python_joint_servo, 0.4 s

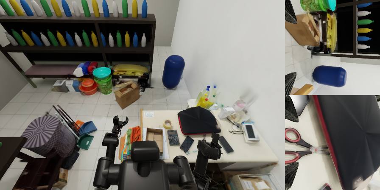R joints 7 -23 -43 -128 48 88 82, 304 -599 76, 60 -20 -77, -29 -96 1, 84. L joints -2 9 1 -120 9 42 -5, 594 209 94, 95 -16 -26, -17 -99 1, 95. Camera -128 19 1186, 69 -2 -73, -1 -100 1
right.servo_j([0.124, -0.395, -0.742, -2.226, 0.833, 1.538, 1.435])
right.gripper.move(0.084)
left.servo_j([-0.036, 0.158, 0.009, -2.100, 0.157, 0.740, -0.092])
left.gripper.move(0.095)

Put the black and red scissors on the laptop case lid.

right.servo_j([-0.084, -0.419, -0.628, -1.886, 1.393, 1.560, 1.812])
right.gripper.move(0.083)
